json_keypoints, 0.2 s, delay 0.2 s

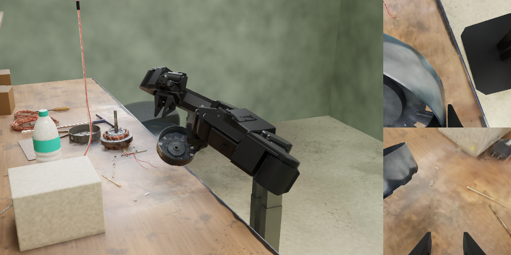R 459 -25 222, 55 60 -58, 77 -64 6, 26. L 378 158 149, -1 -53 -85, -95 26 -15, 3. Base. Camera 886 1508 750, -32 -88 -34, -94 34 0
{"right": {"points": [392.4, -97.1, 291.5, 440.8, -9.7, 221.1, 476.4, -39.4, 223.9]}, "left": {"points": [380.1, 222.6, 250.4, 367.2, 161.5, 147.2, 389.5, 155.4, 150.7]}, "base": [0.0, 0.0, 0.000]}

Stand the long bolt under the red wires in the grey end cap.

{"right": {"points": [400.8, -109.6, 280.5, 449.5, -34.2, 197.4, 482.6, -68.5, 199.3]}, "left": {"points": [384.8, 196.2, 233.9, 375.2, 152.2, 122.2, 394.6, 147.4, 124.3]}, "base": [0.0, 0.0, -0.001]}
